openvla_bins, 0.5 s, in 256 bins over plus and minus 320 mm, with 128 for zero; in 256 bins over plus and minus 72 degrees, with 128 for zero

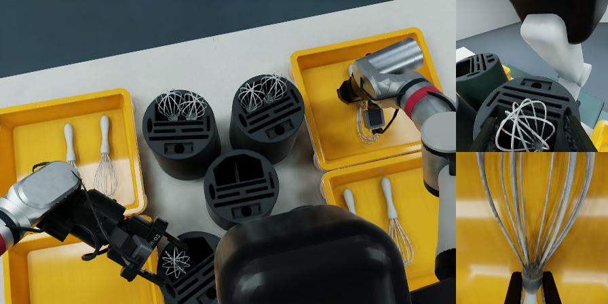R 329 -143 1137, 8 11 99, -98 19 6, 14. L -102 206 835, 82 55 17, -54 83 -10, 62. Camera 1097, 0 -23 -97

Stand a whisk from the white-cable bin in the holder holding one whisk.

129 126 117 128 128 128 0 125 124 118 128 128 128 255
